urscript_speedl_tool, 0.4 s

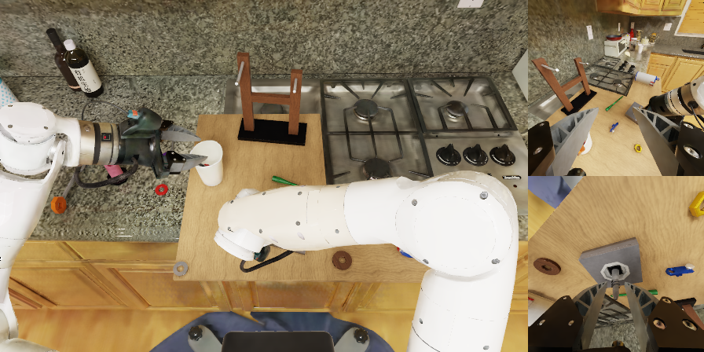R 38 791 405, 26 87 42, -83 -2 56, 30. L -148 582 466, 82 49 30, 35 -2 -94, 52. Camera 877, -2 82 57, 100 3 0

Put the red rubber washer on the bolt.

speedl(in_tool([-0.035, -0.020, -0.098, -0.01, 0.00, 0.00]), a=5) # right
rq_move(164) # right
speedl(in_tool([-0.079, -0.063, -0.017, 0.10, -0.35, -0.14]), a=5) # left
rq_move(93) # left
